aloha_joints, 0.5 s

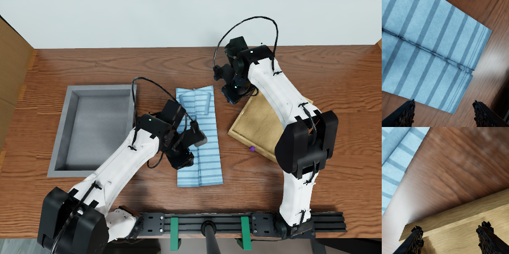R joints 21 126 114 -71 1 -20, 433 -102 118, 11 2 -99, 62 -78 5, 39. L joints -27 87 59 -59 24 32, 207 66 116, -13 -39 -91, -83 -45 31, 44. Camera 64 35 799, 35 3 -94, 1 -100 -3
[-0.480, 1.526, 1.038, -1.022, 0.419, 0.553, 0.49, 0.358, 2.207, 1.987, -1.238, 0.018, -0.351, 0.44]

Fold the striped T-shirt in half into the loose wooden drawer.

[-0.780, 1.400, 0.846, -0.957, 0.138, 0.624, 0.50, 0.415, 2.339, 2.171, -1.324, -0.064, -0.771, 0.44]
